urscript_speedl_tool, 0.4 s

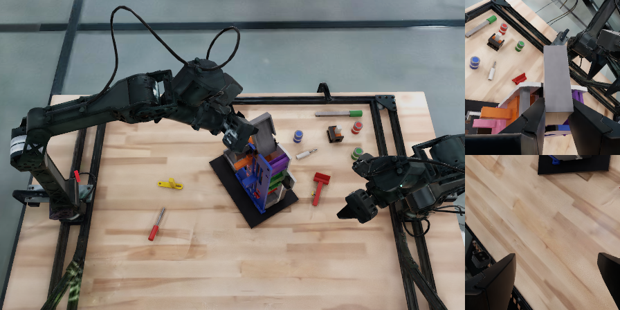R 253 821 255, -56 81 -15, 66 56 50, 63. L 30 691 388, 79 60 7, 44 -49 -75, 17. Camera 1041, -1 90 43, 100 1 0

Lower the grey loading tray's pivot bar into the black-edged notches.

speedl(in_tool([0.000, 0.000, 0.000, 0.00, 0.00, 0.00]), a=5) # right
rq_move(51) # right
speedl(in_tool([-0.010, -0.008, 0.011, 0.00, 0.00, 0.00]), a=5) # left
rq_move(255) # left
